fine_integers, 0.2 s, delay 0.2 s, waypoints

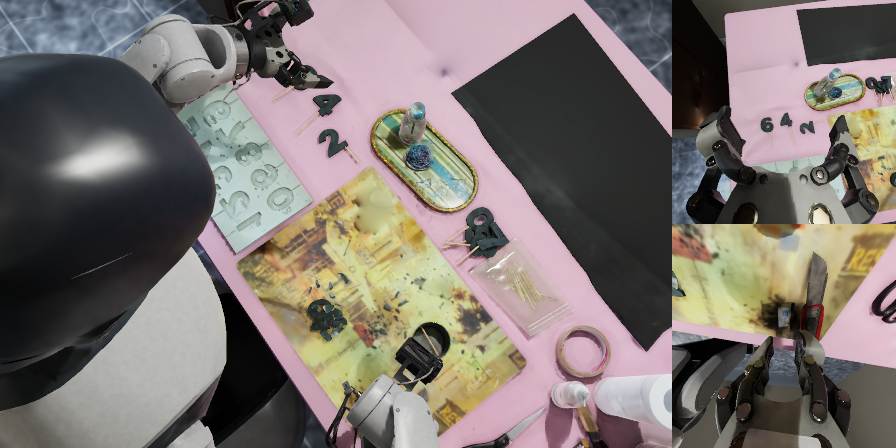R 208 -288 62, 0 0 -100, 24 -97 0, 29. L 462 238 221, 81 -14 -57, -16 -99 1, 121. Camera 170 -217 1206, 15 20 -97, 80 -60 0
20777,-28759,6186,31172,3734,-16,2937,46199,23752,22089,27033,-2149,14169,12060

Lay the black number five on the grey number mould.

21566,-24357,6186,30971,5408,-40,4818,46199,23752,22089,27033,-2149,14169,12060
